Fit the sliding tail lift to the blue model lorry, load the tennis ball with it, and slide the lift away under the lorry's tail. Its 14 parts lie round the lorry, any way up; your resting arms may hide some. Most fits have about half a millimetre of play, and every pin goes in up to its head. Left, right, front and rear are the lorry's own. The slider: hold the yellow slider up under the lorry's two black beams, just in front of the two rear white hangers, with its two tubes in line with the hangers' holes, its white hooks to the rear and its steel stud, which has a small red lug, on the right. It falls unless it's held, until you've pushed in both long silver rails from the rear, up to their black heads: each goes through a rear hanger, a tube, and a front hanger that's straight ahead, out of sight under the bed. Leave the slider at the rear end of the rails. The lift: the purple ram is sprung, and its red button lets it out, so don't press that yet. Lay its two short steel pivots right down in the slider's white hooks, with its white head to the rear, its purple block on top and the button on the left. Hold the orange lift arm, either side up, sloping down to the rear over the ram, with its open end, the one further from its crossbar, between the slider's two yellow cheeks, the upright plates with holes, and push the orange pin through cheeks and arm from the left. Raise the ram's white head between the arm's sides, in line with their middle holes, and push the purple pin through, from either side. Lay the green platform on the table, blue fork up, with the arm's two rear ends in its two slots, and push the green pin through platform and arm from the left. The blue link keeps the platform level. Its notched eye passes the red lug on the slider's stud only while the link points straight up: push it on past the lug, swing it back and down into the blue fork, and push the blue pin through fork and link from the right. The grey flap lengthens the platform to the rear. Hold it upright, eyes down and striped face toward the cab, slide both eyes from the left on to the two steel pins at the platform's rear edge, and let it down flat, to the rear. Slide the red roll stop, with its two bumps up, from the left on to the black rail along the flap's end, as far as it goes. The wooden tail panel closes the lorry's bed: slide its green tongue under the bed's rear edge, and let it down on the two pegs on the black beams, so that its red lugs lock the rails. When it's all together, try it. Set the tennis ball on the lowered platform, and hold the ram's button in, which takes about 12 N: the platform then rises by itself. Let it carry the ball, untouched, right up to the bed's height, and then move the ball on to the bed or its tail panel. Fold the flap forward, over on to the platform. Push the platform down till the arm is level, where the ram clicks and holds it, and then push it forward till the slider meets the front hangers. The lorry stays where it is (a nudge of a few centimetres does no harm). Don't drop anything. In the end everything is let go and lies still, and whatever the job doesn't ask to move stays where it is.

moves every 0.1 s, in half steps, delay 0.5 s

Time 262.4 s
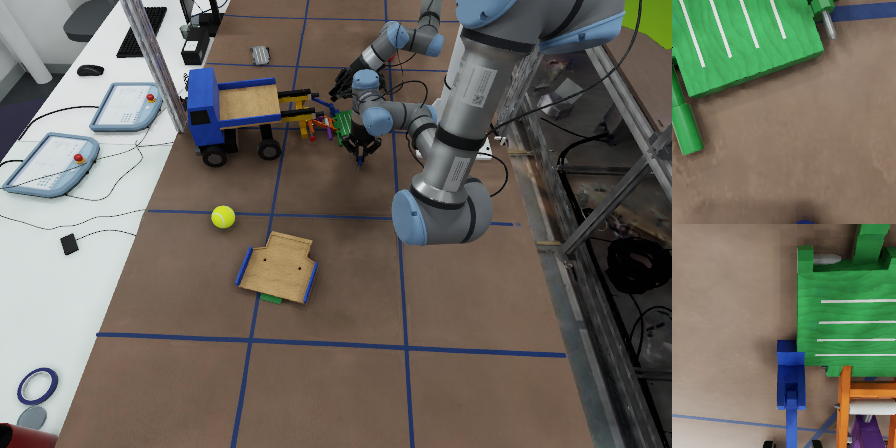C555 R497723555429569487519501402029 L523742495500600501599500488024

hold
hold
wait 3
L498488500
L498478500
L498450500
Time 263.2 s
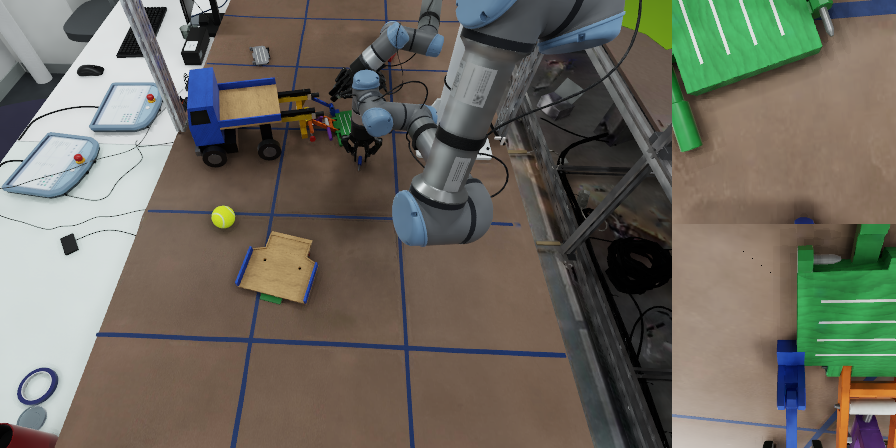C555 R497723555429569487519501402029 L523742495500600501599500488032

L496424498
L496398492498492500500
L493380486498484500500
L488364453498466500500
L480354423498450500500
R502500496504494498500 L472350381498436500500
R504500492510490498500 L465348349498426500500
R509500478524474497500 L462354330498424500500
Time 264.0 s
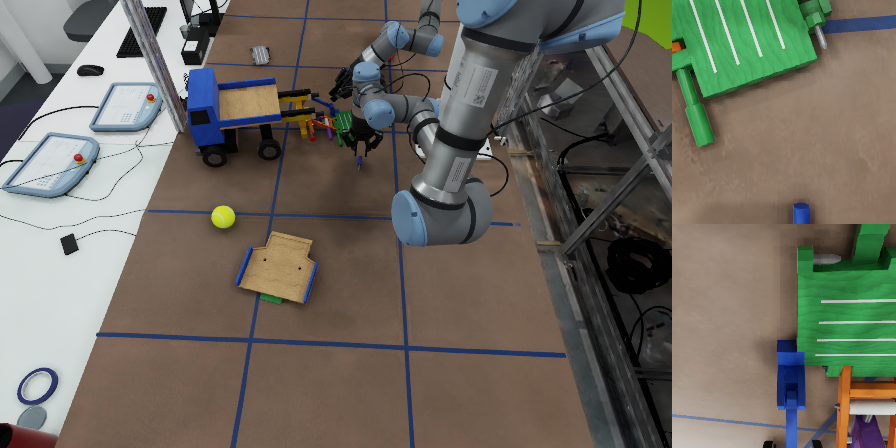C555 R497723555429569487519501402029 L523734494500600501599500488032

R514500465536460496500 L460358320500424500500
R520500451552440496500 L462370328500432500500
R523500443564424495500 L464382339500440500500
R527500437572410495500 L472398363500452500500
R527502437576400494500 L474412383500460500500
